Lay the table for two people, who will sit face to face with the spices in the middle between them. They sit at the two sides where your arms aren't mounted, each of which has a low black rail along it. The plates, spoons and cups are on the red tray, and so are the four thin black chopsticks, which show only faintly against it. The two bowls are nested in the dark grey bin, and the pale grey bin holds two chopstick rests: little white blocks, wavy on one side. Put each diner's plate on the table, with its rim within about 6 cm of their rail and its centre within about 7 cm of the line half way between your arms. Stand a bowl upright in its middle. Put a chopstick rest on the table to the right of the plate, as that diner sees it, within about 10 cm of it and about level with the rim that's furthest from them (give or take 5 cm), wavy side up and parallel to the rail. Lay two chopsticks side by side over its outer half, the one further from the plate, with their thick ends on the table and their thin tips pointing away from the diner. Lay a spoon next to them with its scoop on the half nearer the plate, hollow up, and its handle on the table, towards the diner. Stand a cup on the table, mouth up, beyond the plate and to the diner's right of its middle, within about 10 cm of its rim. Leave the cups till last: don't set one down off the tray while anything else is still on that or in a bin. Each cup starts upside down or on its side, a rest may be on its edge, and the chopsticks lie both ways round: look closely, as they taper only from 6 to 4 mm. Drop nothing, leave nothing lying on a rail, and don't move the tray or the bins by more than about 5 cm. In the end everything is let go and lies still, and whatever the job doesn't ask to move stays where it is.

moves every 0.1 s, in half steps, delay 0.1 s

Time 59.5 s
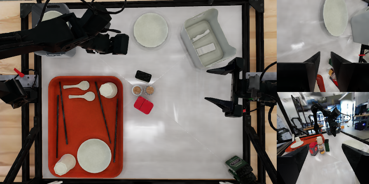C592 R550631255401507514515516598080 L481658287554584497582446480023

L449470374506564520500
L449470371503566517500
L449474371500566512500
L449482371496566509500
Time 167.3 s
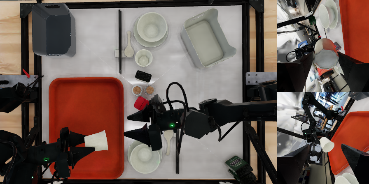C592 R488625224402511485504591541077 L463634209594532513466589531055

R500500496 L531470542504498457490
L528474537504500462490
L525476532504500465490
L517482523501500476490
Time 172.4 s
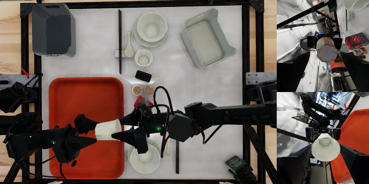C592 R480627221402511485504591541065 L468626219599494513501594534074

R543536497506502454490 L449494506476502499500
R545546493508502438490 L456486523451504498506
R546552490509500428490 L463480535431506496506
R548556491510500423490 L474482545411506495500
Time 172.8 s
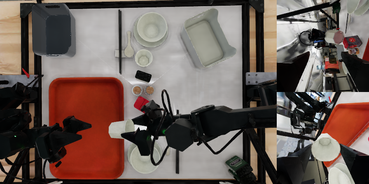C592 R489634220412545486535582545065 L459624222599495514504599511077

R553556490511502420490 L480486551402506495500
R557560490510502415490 L484496553400506495500
R561562488511502413490 L482504554400506495500
R561562488510500415490 L483512551397504494500
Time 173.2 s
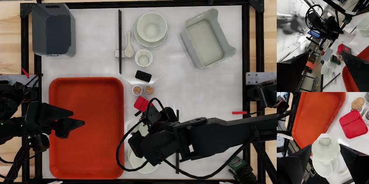C592 R500645218450586492573546550065 L454621232599500513507584446079

R555558489510500423490 L483520551398502496500
R541552493509500442490 L483528551398500496500
R527546495506502461490 L484536553401500497500
R512536497503500482490 L485538547408500497500
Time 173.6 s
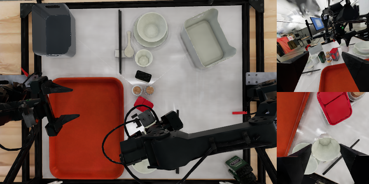C592 R510656216496600499586504551065 L451626244599505512510527404079

R504528500500500493490 L486536542415498497500
R500520500 L491526527441498497500
R501514502 L495518518461498499500
R500506500 L497508507484500501500
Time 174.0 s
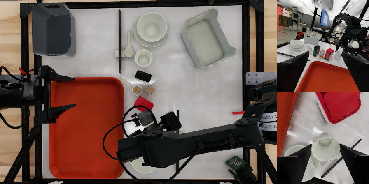C592 R511661216501600500586499551065 L449631251599507510512476404079

L499506503
L500502500
hold
hold
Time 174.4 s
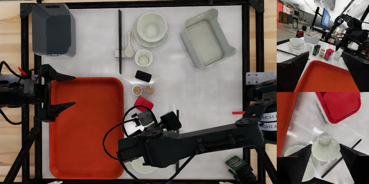C592 R511661216501600500586499551065 L448631252599508510512471405079

hold
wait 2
R500500500500500500514
R502500499500500500513
R501500502500500500512
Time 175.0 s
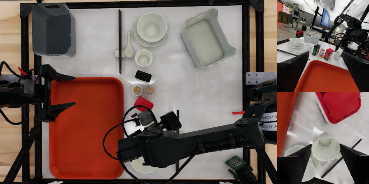C592 R511661216501600500586499551070 L448632252599508510512471405079

hold
R500494500
R502488499
R502470499
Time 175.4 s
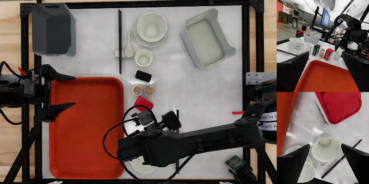C592 R511661216501600500586499551077 L448632252599508510512471405079

R500456500
R505444508501496509500
R515442516503492517500
R531448535508484535500
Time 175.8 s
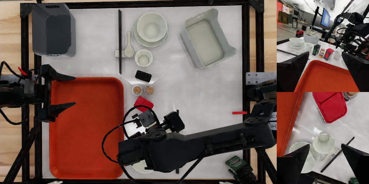C592 R512651218496600500585503553077 L448632252599508510512471405079

R545454549515476550500
R562460565523468566500
R570458574528466574500
R580462582537466581500
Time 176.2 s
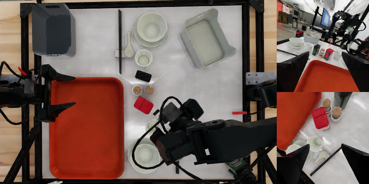C592 R522644228461592506569524568077 L448632252599508510512471405079

R585460586545468585500
R586464587549474585500
R585468586551478581500
R575474573549486571500
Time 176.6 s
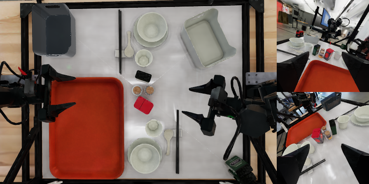C592 R538637245415551514533531589077 L448632252599508510512471405079

R566480560543490560500
R543484539528494541500
R527492523518498524500
R513494509507500512500
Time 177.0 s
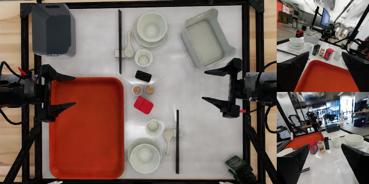C592 R549632255402511515517517597077 L448632252599508510512471405079

R504500502
hold
hold
hold
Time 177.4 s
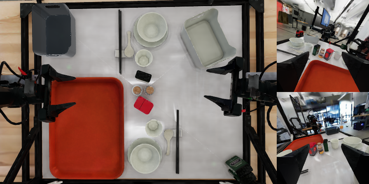C592 R550632256402507516517516597077 L448632252599508510512471405079

hold
hold
hold
hold
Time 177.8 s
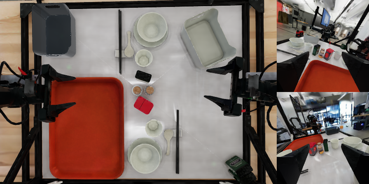C592 R550632256402507516517516597077 L448632252599508510512471405079

hold
hold
hold
hold
